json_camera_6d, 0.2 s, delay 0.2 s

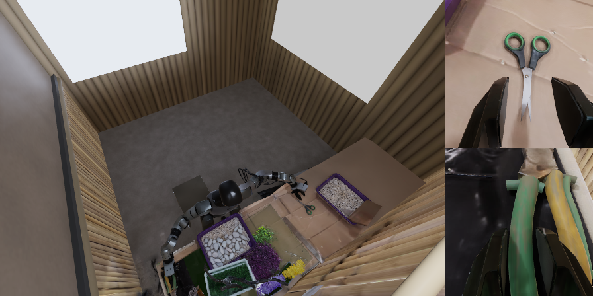R -284 760 1206, 26 96 8, -94 27 -20, 22. L 556 342 1434, 58 80 14, -69 58 -44, 37. Camera 1433, 0 -60 -80
{"right": {"position": [-0.284, 0.760, 1.206], "rotation": [0.214, 0.022, -0.977, -0.942, 0.269, -0.200], "gripper": 0.022}, "left": {"position": [0.556, 0.342, 1.434], "rotation": [0.437, -0.157, -0.886, -0.688, 0.576, -0.442], "gripper": 0.037}}

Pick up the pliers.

{"right": {"position": [-0.284, 0.760, 1.206], "rotation": [0.214, 0.021, -0.977, -0.942, 0.269, -0.200], "gripper": 0.004}, "left": {"position": [0.557, 0.342, 1.435], "rotation": [0.437, -0.157, -0.886, -0.688, 0.576, -0.442], "gripper": 0.052}}
